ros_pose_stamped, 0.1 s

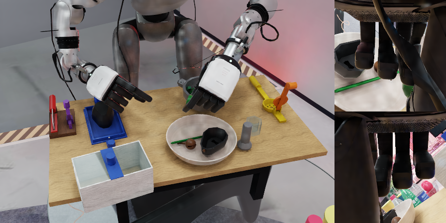R 151 -112 281, 29 85 -45, 84 0 54, 62, tips 7 75 203, -10 190 198, -14 78 131, -32 79 122, -51 87 115. L 187 9 267, -56 -56 -61, -76 65 10, 35, tips -55 -87 193, -71 -173 185, -50 -79 119, -66 -78 108, -83 -83 96. Camera 949 -281 874, -76 22 -62, 28 96 0
right_pose: {position: {x: 0.1508, y: -0.1116, z: 0.2806}, orientation: {x: -0.499, y: -0.689, z: -0.502, w: 0.155}}
right_gripper: {position: 0.0619}
right_thumb: {thumb_x: 0.0068, thumb_y: 0.0746, thumb_z: 0.2032}
right_index: {index_x: -0.0100, index_y: 0.1896, index_z: 0.1975}
right_middle: {middle_x: -0.0143, middle_y: 0.0783, middle_z: 0.1308}
right_ring: {ring_x: -0.0317, ring_y: 0.0794, ring_z: 0.1218}
right_little: {little_x: -0.0515, little_y: 0.0871, little_z: 0.1153}
left_pose: {position: {x: 0.1874, y: 0.0092, z: 0.2671}, orientation: {x: 0.395, y: -0.806, z: 0.143, w: 0.417}}
left_gripper: {position: 0.0355}
left_thumb: {thumb_x: -0.0546, thumb_y: -0.0865, thumb_z: 0.1932}
left_index: {index_x: -0.0707, index_y: -0.1731, index_z: 0.1853}
left_middle: {middle_x: -0.0497, middle_y: -0.0793, middle_z: 0.1191}
left_ring: {ring_x: -0.0656, ring_y: -0.0785, ring_z: 0.1081}
left_little: {little_x: -0.0832, little_y: -0.0832, little_z: 0.0957}

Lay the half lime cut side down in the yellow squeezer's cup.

right_pose: {position: {x: 0.1503, y: -0.1168, z: 0.2814}, orientation: {x: -0.500, y: -0.691, z: -0.499, w: 0.153}}
right_gripper: {position: 0.0725}
right_thumb: {thumb_x: 0.0067, thumb_y: 0.0751, thumb_z: 0.2034}
right_index: {index_x: -0.0100, index_y: 0.1891, index_z: 0.1976}
right_middle: {middle_x: -0.0143, middle_y: 0.0783, middle_z: 0.1307}
left_pose: {position: {x: 0.1981, y: 0.0286, z: 0.2724}, orientation: {x: 0.386, y: -0.846, z: 0.169, w: 0.327}}
left_gripper: {position: 0.0306}
left_thumb: {thumb_x: -0.0544, thumb_y: -0.0859, thumb_z: 0.1930}
left_index: {index_x: -0.0708, index_y: -0.1735, index_z: 0.1853}
left_middle: {middle_x: -0.0497, middle_y: -0.0793, middle_z: 0.1190}
left_ring: {ring_x: -0.0656, ring_y: -0.0784, ring_z: 0.1080}
